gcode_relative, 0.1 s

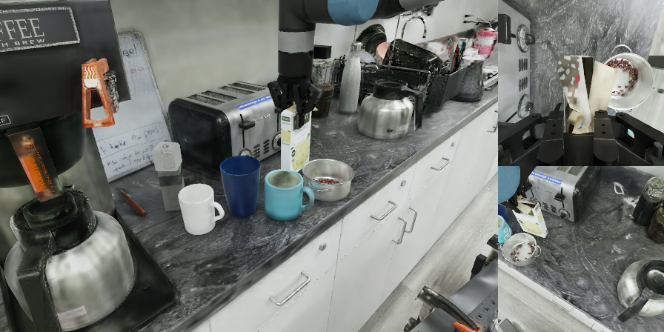R 576 193 170, 0 0 -100, -94 -35 0, 25. Camera 37 636 438, 75 -44 -49, -52 -85 -3

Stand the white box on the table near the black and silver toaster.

G91 G1 X0.0 Y0.0 Z0.0 A0.0 B0.0 C0.0 S25.1
